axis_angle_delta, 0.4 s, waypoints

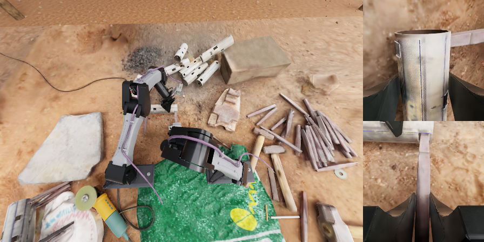R 255 23 37, 96 3 -27, 4 -100 2, 18. L 401 66 31, -43 -49 -76, -88 2 48, 60. Camera 57 3 671, 36 -3 -93, -4 -100 1

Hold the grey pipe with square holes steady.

right position: 1.2 0.3 -0.2; rotation: -0.11 -0.18 -0.98 1.6; gripper: 0.0
left position: -1.2 1.3 -2.4; rotation: 0.72 0.62 -0.29 3.7; gripper: 2.0
